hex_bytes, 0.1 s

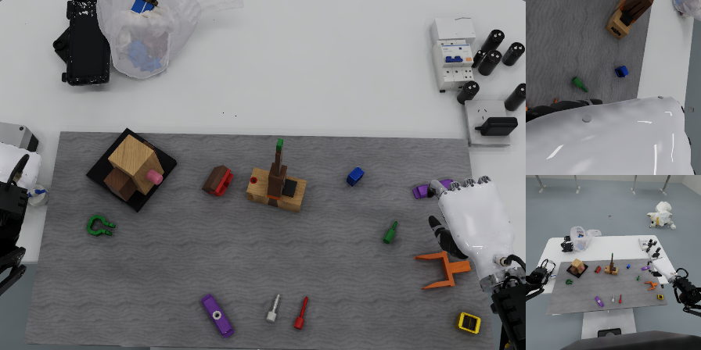R 258 781 248, -49 77 41, -16 -54 83, 30, tips -56 113 185, -63 167 204, -63 120 151, -83 124 141, -103 129 132. L -434 914 334, -15 99 1, 7 0 100, 45, tips 36 107 188, 38 187 198, 43 127 147, 64 131 139, 85 135 132. Camera 977, 0 93 36, 100 0 0

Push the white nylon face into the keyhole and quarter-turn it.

800800800800800800A588008008008008008008008008008008008008008008008048007FF800800800700800800800800800800800800800800800800800800800
